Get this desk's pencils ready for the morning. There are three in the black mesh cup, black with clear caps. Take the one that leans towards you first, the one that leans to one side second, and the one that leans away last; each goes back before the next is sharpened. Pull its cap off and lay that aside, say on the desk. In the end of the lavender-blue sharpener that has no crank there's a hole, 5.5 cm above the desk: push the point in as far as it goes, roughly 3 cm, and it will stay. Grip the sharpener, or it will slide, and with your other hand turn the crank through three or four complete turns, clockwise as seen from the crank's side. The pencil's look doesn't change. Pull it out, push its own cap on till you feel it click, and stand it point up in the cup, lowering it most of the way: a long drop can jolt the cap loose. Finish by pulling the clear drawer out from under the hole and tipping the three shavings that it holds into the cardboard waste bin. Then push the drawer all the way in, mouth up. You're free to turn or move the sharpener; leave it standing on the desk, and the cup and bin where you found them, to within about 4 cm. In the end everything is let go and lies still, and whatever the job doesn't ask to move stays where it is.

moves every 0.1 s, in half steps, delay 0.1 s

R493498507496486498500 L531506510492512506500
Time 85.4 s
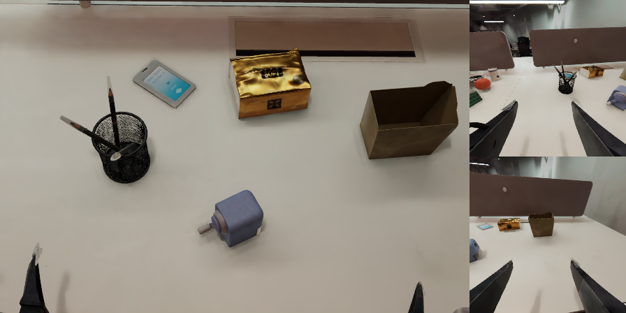C560 R584679304509513599600497492087 L433675313506506600600504494088

R487498513494472494500 L561512522484524508500
R474486522493454493489 L597510533477536516500
R466468528496440491489 L616506543475544520500
R461464531497434488487 L626508548473548521500
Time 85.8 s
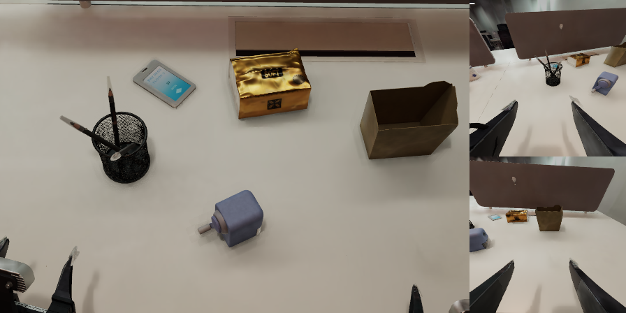C560 R582682306492523597600497509080 L446680316524523594596508474088

R460466530495432486492 L628510546473550521500
R461472529495432486488 L633512543472552519500
R465478526494432487492 L633518543469552518500
R467486522491434487489 L632524539466552521500
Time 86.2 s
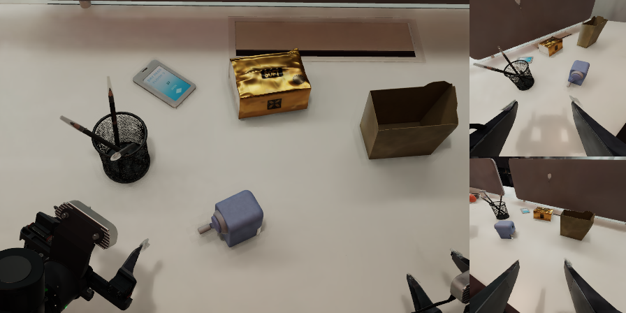C560 R576678313455530584587495548065 L471683325547545576582511443088

R467488522491434487492 L631526537464554522500
R466490518489434488488 L631528533464554522500
R465492516488434489492 L628532529462554523500
R465490512487434492489 L577522511476536514500
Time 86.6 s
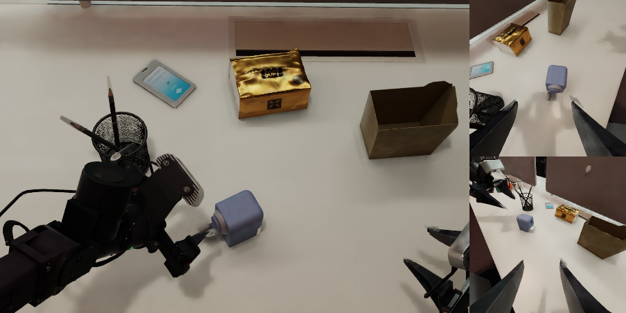C560 R572676319429540558562495579051 L496687334560566545557504418088

R465490509487434492492 L527512494488516508500
R465488509486436493488 L500502490497504502500
R468488507484436491492 L502498496
R479490497489460495500
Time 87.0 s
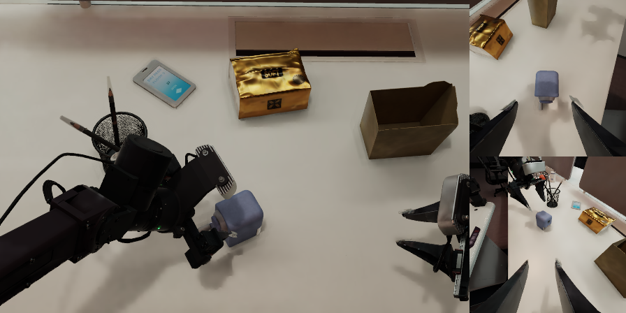C560 R567675325416549522525499597037 L502689335561572533549499413088

R488492486494482499500
R498490489
R499492496
R499492496
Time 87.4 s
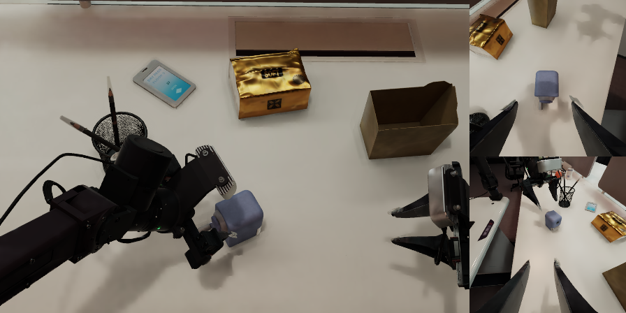C560 R564675325414551510512501599035 L502690335561572533548499413088

R499492496
R499492496
R498494497
R498492497
R498492497
R498494497
R498494497
R498492497
R498492497 L512518507
R498494497 L523536513
R498492497 L535554520
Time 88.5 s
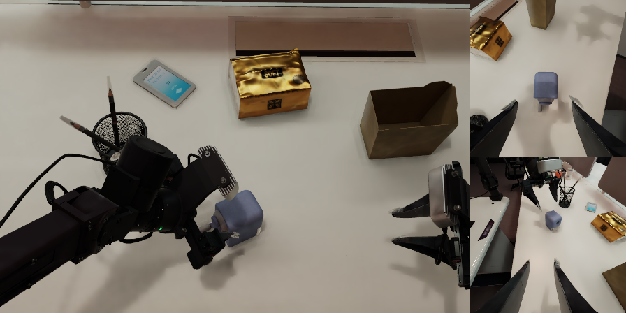C560 R564675324414551510512501599035 L504691335562572533547500412088

R498494497 L540558524
R498494497 L541552528
R498492497 L540544531
R498492497 L523526523503496501460
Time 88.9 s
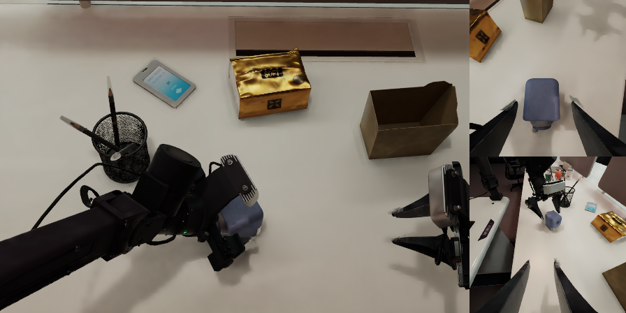C560 R564675324414551510512501599035 L511701338562572531546499411088

R498494497 L508510512501496502460
R499492496 L500500507500496500471
R498492497 L499502506500496500490
R498494497 L499502506500496500490
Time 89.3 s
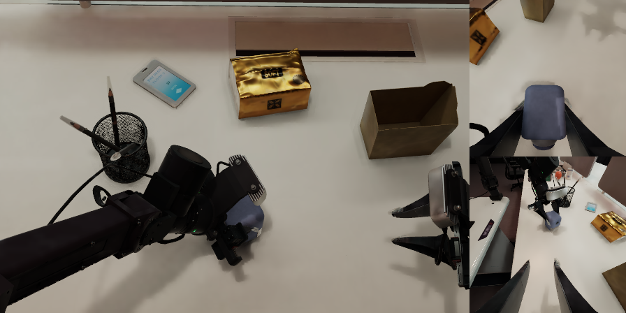C560 R564675324414551510512501599035 L513703339561572532547500412056

R498494497 L499502506500498500490
R498492497 L499502506
R498492497 L499502506
R498492497 L499502506
R498492497 L499502506
R498492497 L501490504
R498494497 L501478502
R499496498 L529478485500518500490
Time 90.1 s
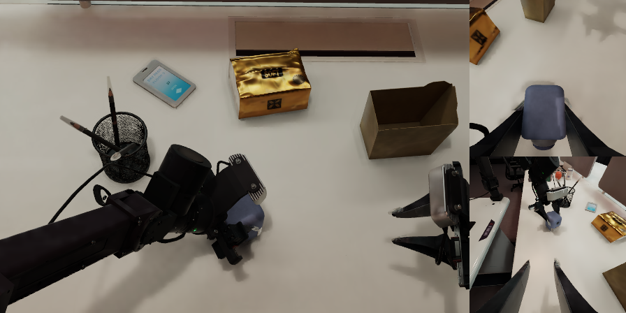C560 R564675324414551510512502599035 L513703340561572532547500412056

L558480471500538500490
L581486455501554497490
L581498445499556498490
L577500446498556501490
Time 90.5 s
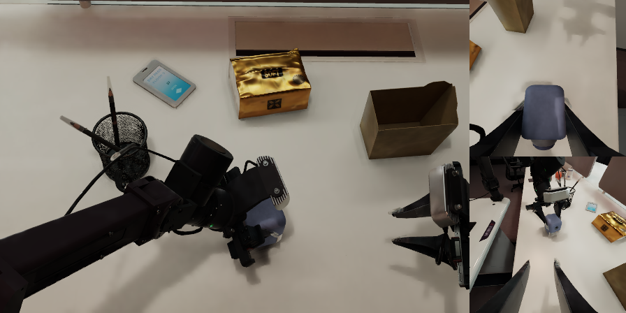C560 R564674324414551509512502599035 L523700336567572518527500404056

L578496447499556498490
L565502454499550498490
L551512458499542498490
L527518472497526499490
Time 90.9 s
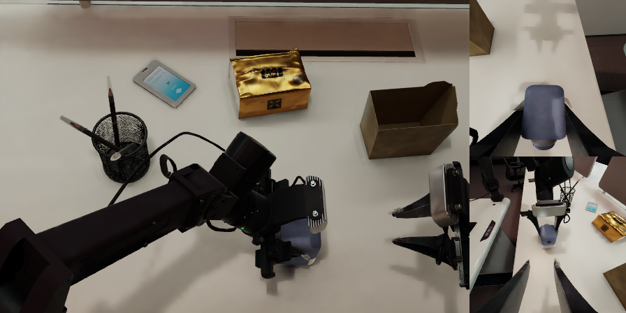C560 R564674324414550509512502599035 L537701329569572497497499400056

L510518483497512499490
L503508491
L500506493
L499506491497502499527
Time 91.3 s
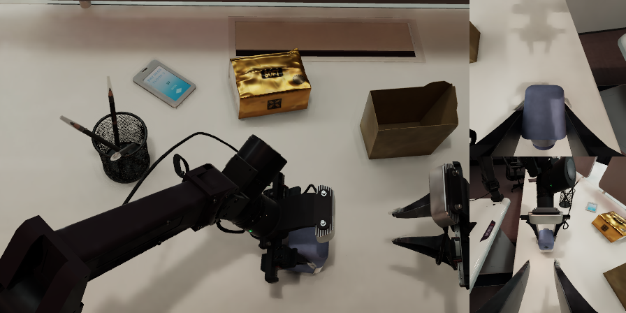C560 R564674324414550509512502599035 L539703327569572492489500401057

L499506491497502499527
L499504491497502499519
L500502493
L500502493
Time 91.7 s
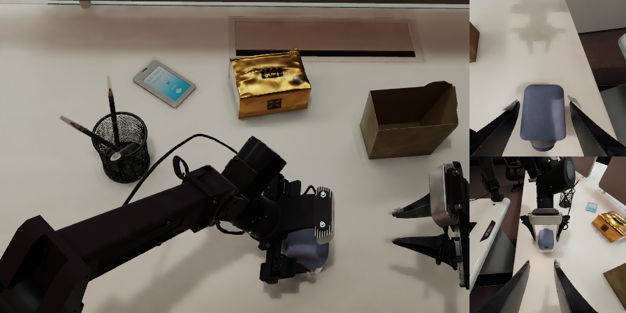C560 R564674324414550509512502599035 L539704327569572492489500401082

L500502493
L499502491
L499500491
L500502493
L482484495
L466466496
L437442499499498498500
L421426500502494496500
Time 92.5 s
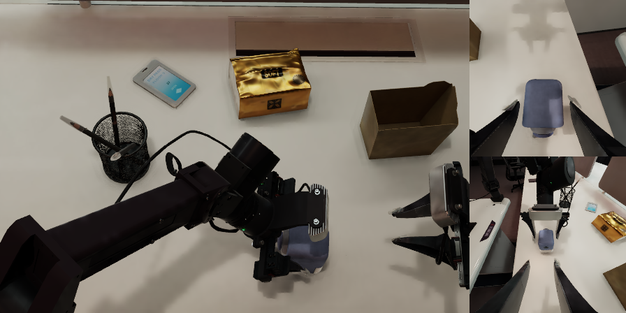C560 R564674324414550509512502599035 L535701327569572492490499401082

L398436496514474488500
L386452492521458481500
L383460502528446477500
L386458514533440473500
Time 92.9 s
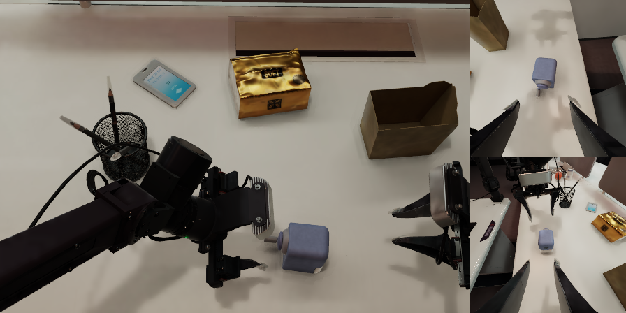C560 R564674324414550509512502599035 L515691325574566511508508401082

L387460518533440473494
L386460521533440473494
L385464527533438473484
L383468531533438473488
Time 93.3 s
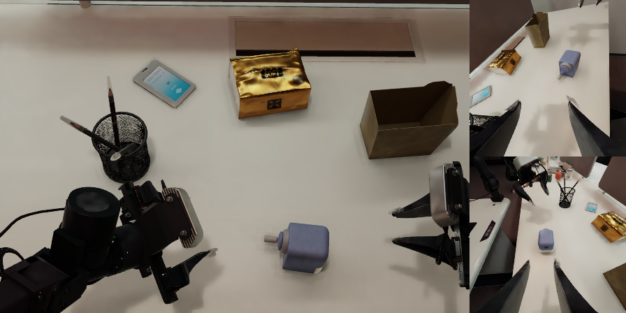C560 R564674324414550509512502599035 L493685327571548551545524414074

L382472536533440473477
L380472537533440473483
L380472537533440473474
L378470537534440472482
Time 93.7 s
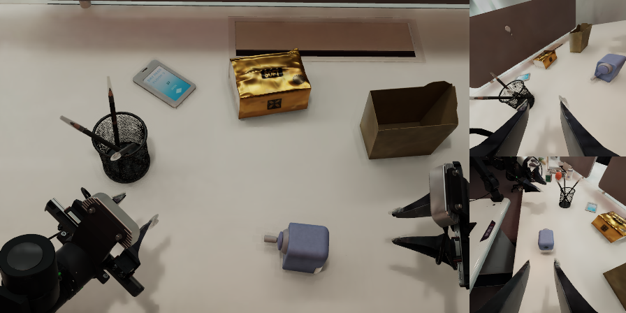C560 R564674324414550509512502599035 L472682333552526581576529442046

L422476524524460482490
L468482510512482489500
L494490502504496495500
hold
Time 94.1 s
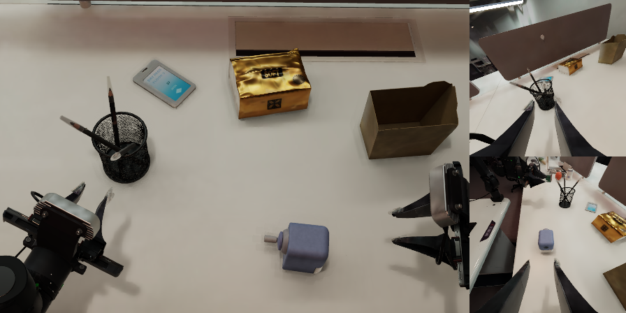C560 R564674324414550509512502599035 L460678337535510593589527463033

L497504499
L497504499
L497504499
L497504499
L497504499
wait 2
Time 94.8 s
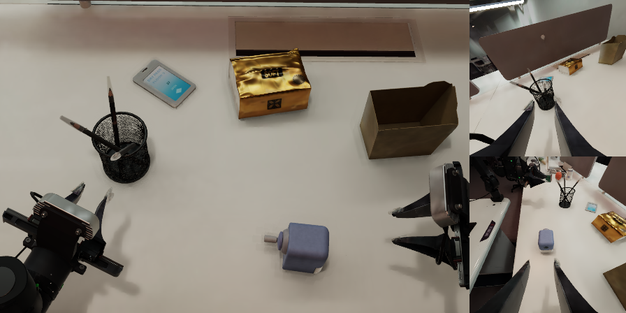C560 R564674324414550509512502599035 L459678337535510593589526464033

hold
hold
R465510509500498500500 L505500514
R430520518500496500500 L510500529
R442518518 L517496546
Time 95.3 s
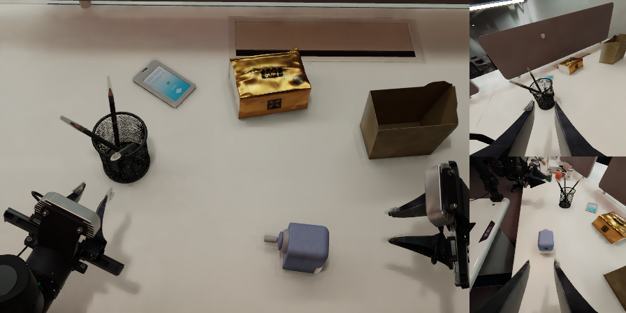C560 R561675325414550509511502599035 L460679338534511593590526464033

R480508513 L520494554
R504502507 L517496551
R502502503 L515498543
L514500539
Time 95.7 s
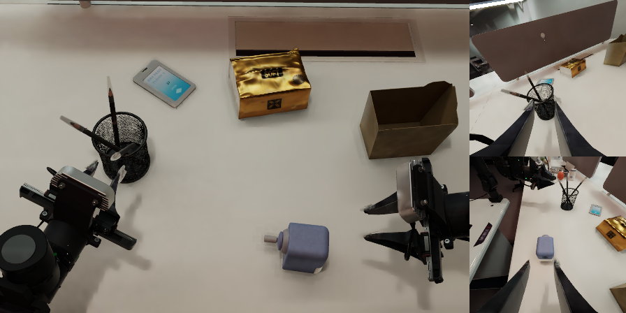C560 R555677326414550507510502599035 L463679348534511593590526464033

L514500539
L508498523
L504496509
L501496502499500498468
